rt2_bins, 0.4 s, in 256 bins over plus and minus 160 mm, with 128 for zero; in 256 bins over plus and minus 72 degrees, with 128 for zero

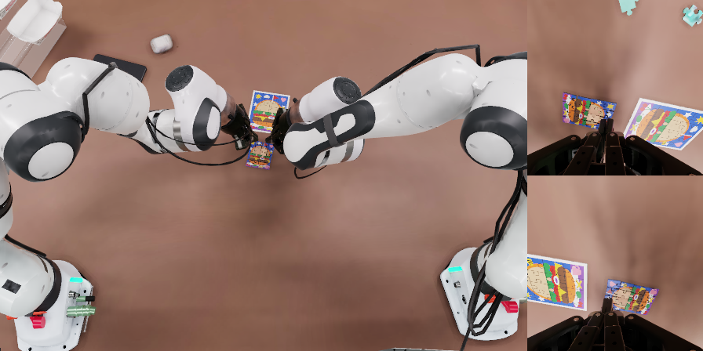R 375 -22 46, 9 42 -90, -100 1 -10, 0. L 384 25 45, 1 -42 -91, 100 5 -1, 0. Camera -187 17 1302, 34 -1 -94, -3 -100 0

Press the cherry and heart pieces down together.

0 128 128 122 128 128 128 254 128 128 120 128 128 128 254
